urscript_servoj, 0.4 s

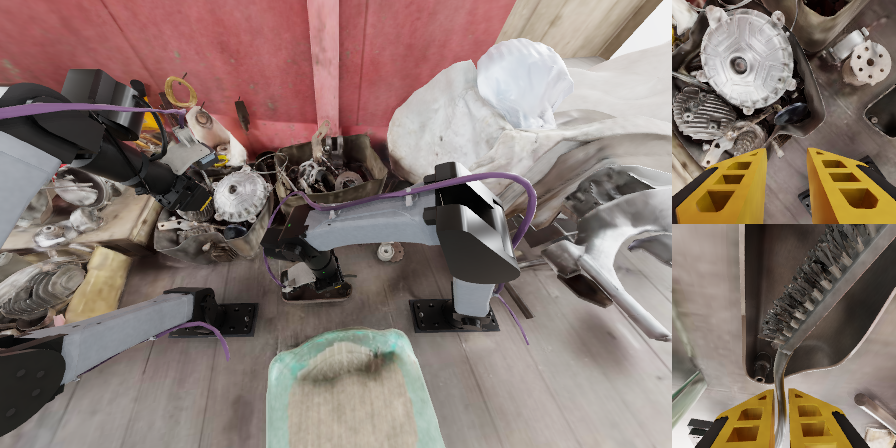R joints 75 115 84 -70 1 -29, 87 3 90, -4 -20 -98, 97 24 -9, 5. L joints -2 63 76 -81 5 33, 212 287 289, 37 -11 -92, -57 -81 -13, 25. Camera -81 -7 618, 54 0 -84, -2 -100 -1
servoj([1.3084, 2.0120, 1.4654, -1.2266, 0.0110, -0.5126]) # right
rq_move(240) # right
servoj([-0.0408, 1.0937, 1.3215, -1.4157, 0.0907, 0.5819]) # left
rq_move(186) # left

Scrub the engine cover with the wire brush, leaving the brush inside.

servoj([1.3105, 2.0269, 1.4774, -1.2265, 0.0309, -0.4995]) # right
rq_move(255) # right
servoj([-0.0366, 1.1115, 1.3028, -1.4318, 0.0735, 0.5834]) # left
rq_move(184) # left
